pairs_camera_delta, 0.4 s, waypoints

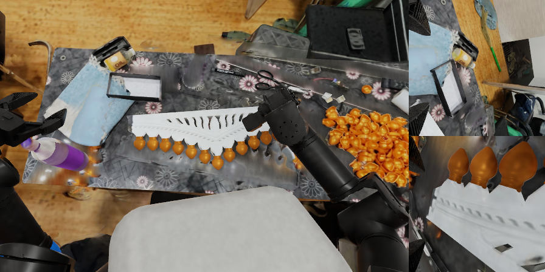R 322 -92 905, 48 -1 88, -42 -88 22, 92. L -417 -98 695, 36 -56 74, 89 45 -9, 92. Camera 903, 0 -25 -97

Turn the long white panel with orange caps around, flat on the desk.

R: position x=+18 y=-1 z=+40 rotation rx=+0.0 ry=-0.1 rz=-0.3
